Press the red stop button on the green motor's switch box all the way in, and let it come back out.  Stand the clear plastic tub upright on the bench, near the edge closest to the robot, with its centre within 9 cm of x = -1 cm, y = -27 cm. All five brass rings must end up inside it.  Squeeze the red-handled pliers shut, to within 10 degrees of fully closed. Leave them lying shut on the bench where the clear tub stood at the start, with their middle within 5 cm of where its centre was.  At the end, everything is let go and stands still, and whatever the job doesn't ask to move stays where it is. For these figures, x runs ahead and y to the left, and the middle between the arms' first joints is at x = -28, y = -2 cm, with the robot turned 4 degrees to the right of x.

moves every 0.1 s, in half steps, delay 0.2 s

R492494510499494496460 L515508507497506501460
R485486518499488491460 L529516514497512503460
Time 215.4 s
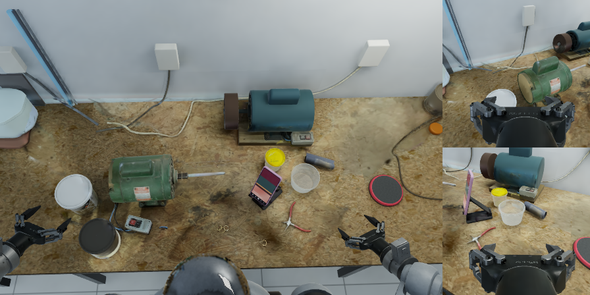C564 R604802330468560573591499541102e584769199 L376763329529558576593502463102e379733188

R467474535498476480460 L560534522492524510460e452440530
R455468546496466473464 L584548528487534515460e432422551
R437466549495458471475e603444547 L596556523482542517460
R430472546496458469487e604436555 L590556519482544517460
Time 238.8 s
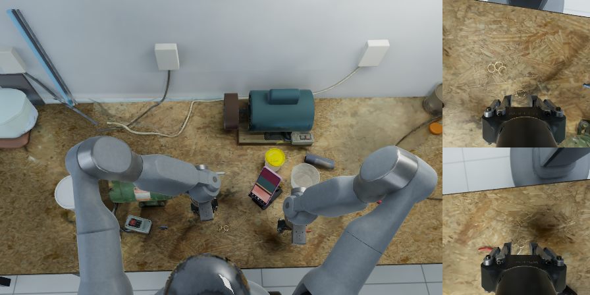C564 R556833326500600501400500510036e591675317 L483829343501600500401501484037e425684334

hold
hold
R501504498
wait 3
R502514501
R502516501
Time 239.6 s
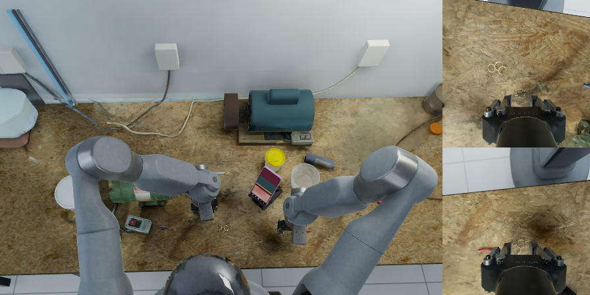C564 R556833326500600500400500510036e591675317 L483829343501600500401501484037e425684334

R500516500500500500476e499514508
R500500500
R500500500500500500507
R499496502500500500519
R499494502502500501516
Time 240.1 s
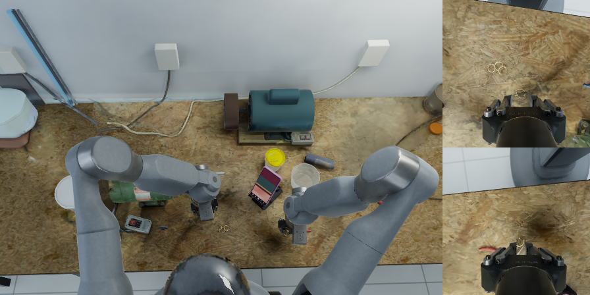C564 R556832326500600501400500510018e591675317 L483829343501600500401501484037e425684334

R498498499
hold
hold
hold
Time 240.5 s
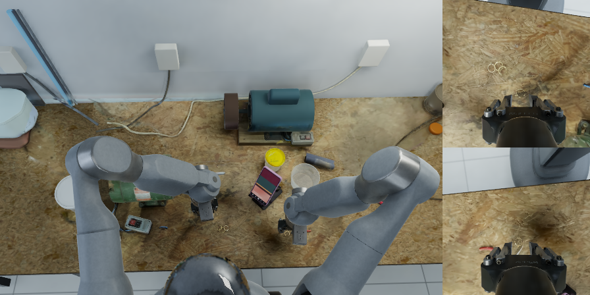C564 R556832326500600501400500510035e592674316 L483829343501600500401501484037e425684334

R501500496
R504502495498500499500
R504504493
R503504497
R503506497
R503506499
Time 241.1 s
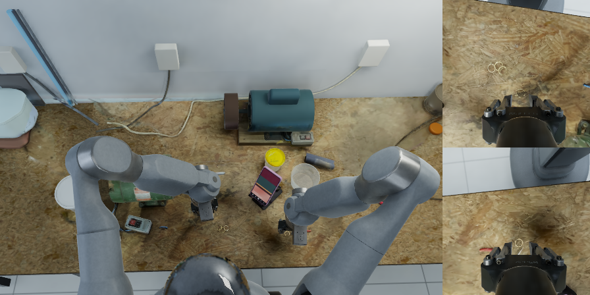C564 R556832325500600501400500510035e592675316 L483829343501600500401501484037e425684334

R503504499
hold
hold
hold
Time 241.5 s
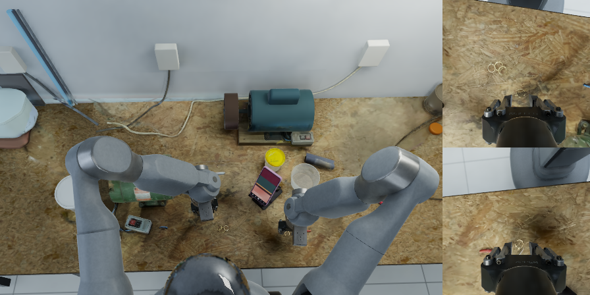C564 R556833325500600500400500510035e592675317 L483829343501600500401501484037e425684334

hold
R504504501
R503504503
hold
hold
hold
R500498500
R500496500
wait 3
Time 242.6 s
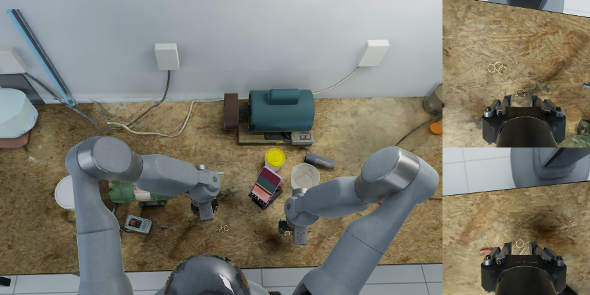C564 R557833325500600501400500510035e592675317 L483829343501600500401501484037e425684334

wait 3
R500500500500500500488
R500500500500500500488
R500500500500500500491
hold
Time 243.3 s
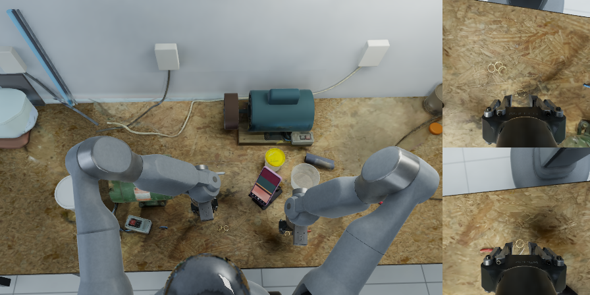C564 R557833325500600501400500510029e592675317 L483829343501600500401501484037e425684334

hold
hold
hold
R500500500500500500488
R500500500500500500488
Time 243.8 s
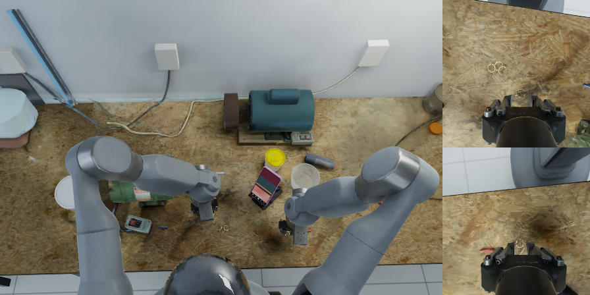C564 R557833325500600501400500510024e592675317 L483829343501600500401501484037e425684334

R500500500500500500491
hold
hold
hold
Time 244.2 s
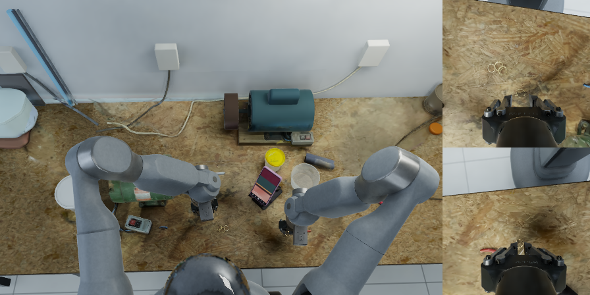C564 R557833325500600501400500510012e592675316 L483829343501600500401501484037e425684334

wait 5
R500498500
R500494500499500504500
R503494499499500504512
R506498502502502501512
R503500503502500501509
hold
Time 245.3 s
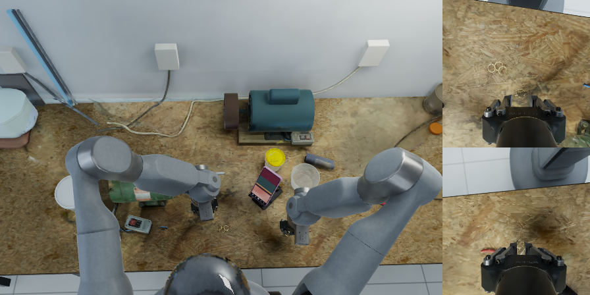C564 R557832325499600500400499510018e593674315 L483829343501600500401501484037e425684334

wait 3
R499500502
R501502504
R501504503
R500504500
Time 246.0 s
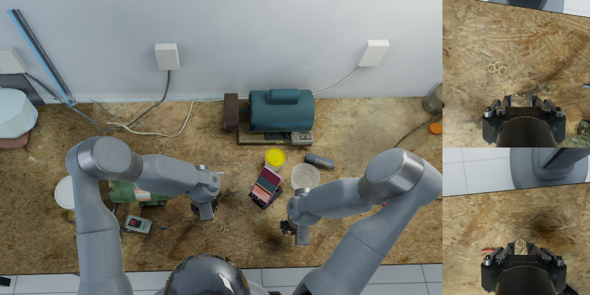C564 R557832325498600500400498510023e593674315 L483829343501600500401501484037e425684334

R499504497
R500504500
R500504500
R500504500
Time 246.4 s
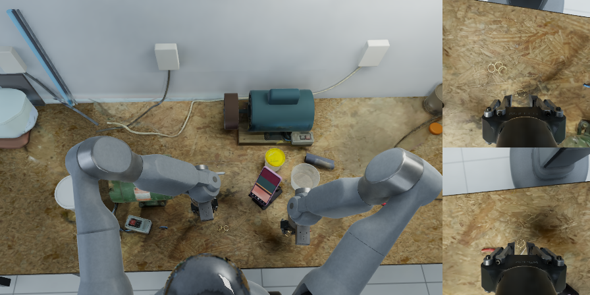C564 R558832325498600500400498510023e593675315 L483829343501600500401501484037e425684334

R498504499
R498504499
R497504501
R499504502
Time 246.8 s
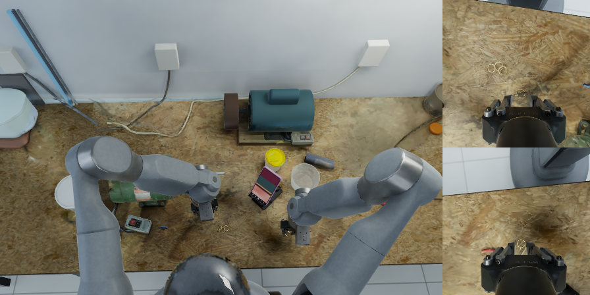C564 R558833325498600500400498510023e593675315 L483829343501600500401501484037e425684334

R500500500
hold
R500498500
R500496500
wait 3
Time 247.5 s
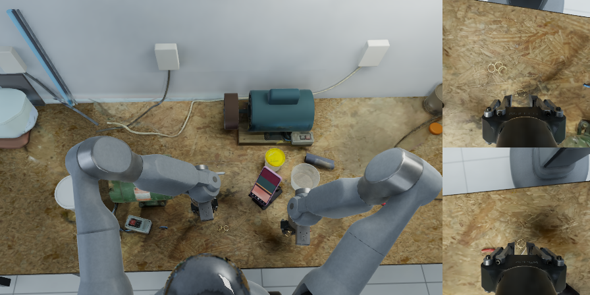C564 R558833325498600501400498510023e593675315 L483829343501600500401501484037e425684334

hold
hold
hold
hold
R498502499
R498504499
R498504499
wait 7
R501500503
R501500504
hold
hold
R500500500500500500488
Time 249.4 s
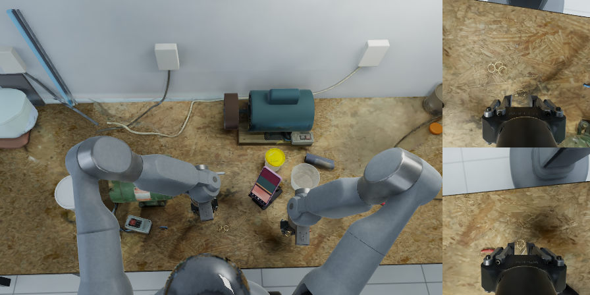C564 R557833325498600500400498510023e593675316 L483829343501600500401501484037e425684334

R500500500500500500488
R500500500500500500491
R500500500500500500494
R500500500500500500494
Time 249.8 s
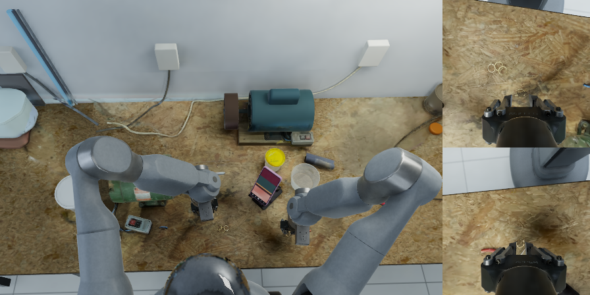C564 R557833326498600500400498510018e593675315 L483829343501600500401501484037e425684334

R501500498500500500494
R501500498500500500504
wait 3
R500482500500508500500
R502464501500516500500
R511436518500532500500
R523418531500546500500
R543424567503552499500
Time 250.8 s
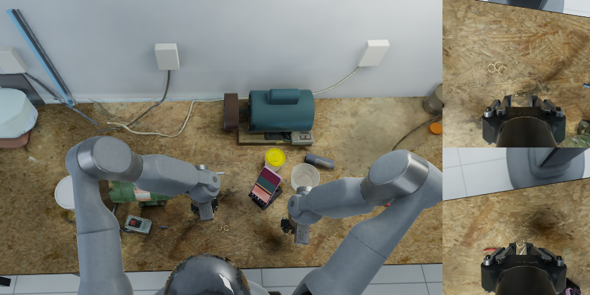C564 R558828325499600500402499519018e595672312 L483829343501600500401501484037e425684334

R560440587503556499500
R563456609503558497500e531504470
R557464614503556499500e524518491
R541476625502556501500
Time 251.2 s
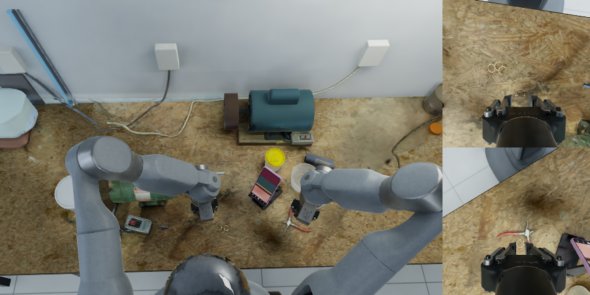C564 R567815337499600499416500554018e599665302 L483829343501600500401501484037e425684334

R538484635503554499500
R527492627503544497500
R520496612503538497500e486540544
R511498575501526498500e494534532
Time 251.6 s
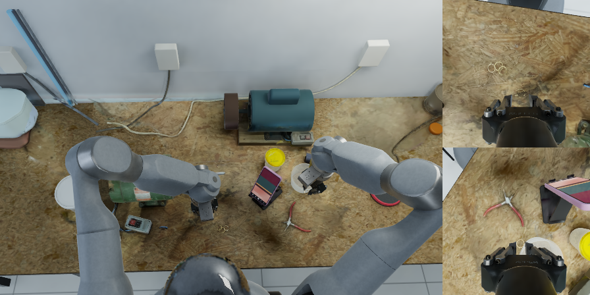C564 R574811360499600499444500583018e600669305 L483829343501600500401501484037e425684334

R505498550502516501500
R503500524500508500500
R501500511
hold
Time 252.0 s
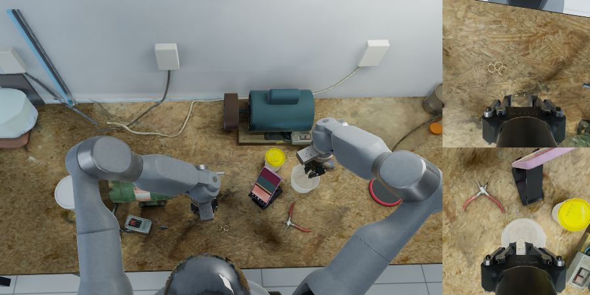C564 R577810373500600500458500591017e598674311 L483829343501600500401501484037e425684334

hold
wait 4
R498522499
R498544499
R499574496
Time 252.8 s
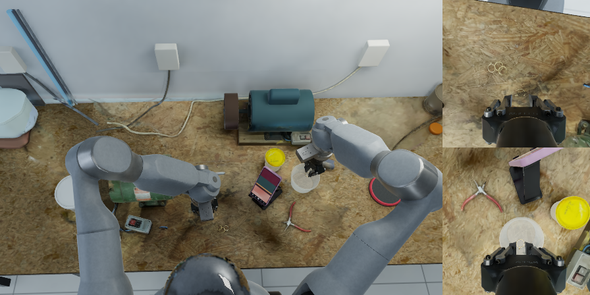C564 R577811374500600500459500591017e597676313 L483829343501600500401501484037e425684334

R499590497
R500576494
R501554496e504538514
R501522503502500501517e507520504
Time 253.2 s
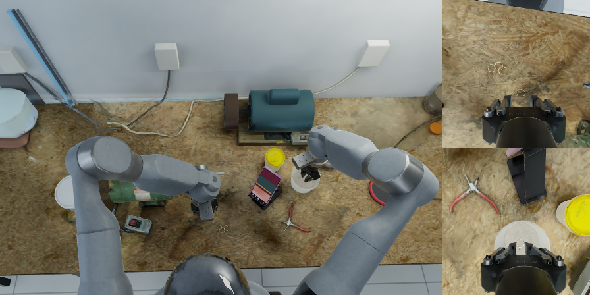C564 R576825374500600499459500591017e596683317 L483829343501600500401501484037e425684334

R502506501502502501517
R504478501504500501513
R505458497
R506426494508500503500
